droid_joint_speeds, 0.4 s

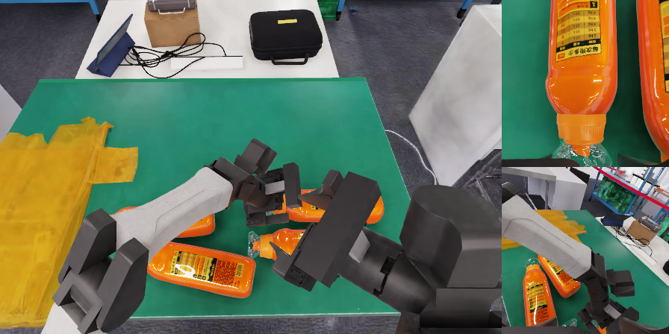R joints 1 55 57 -30 -44 -41, 285 -148 334, 62 71 -34, 79 -53 32, 72. L joints -37 152 128 -37 17 50, 467 -122 33, 20 -52 -83, -98 -4 -20, 74. Camera 108 -92 715, 58 0 -81, 2 -100 1

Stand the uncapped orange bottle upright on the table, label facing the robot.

[0.00, 0.00, 0.00, 0.00, 0.00, 0.00, 0.02, 0.00, 0.00, 0.01, -0.01, 0.00, 0.01, 0.00]
